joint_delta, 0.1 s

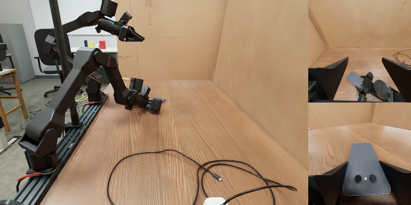R joints 60 137 72 41 0 0, 295 263 12, 45 79 -41, 87 -50 0, 71. L joints -3 39 58 -39 -1 0, 253 242 346, 93 -2 -35, -2 -100 -1, 85. Camera 315 -670 397, 0 93 -38, 100 0 0

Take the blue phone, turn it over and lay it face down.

R500499499499500500515 L500500500500500500501
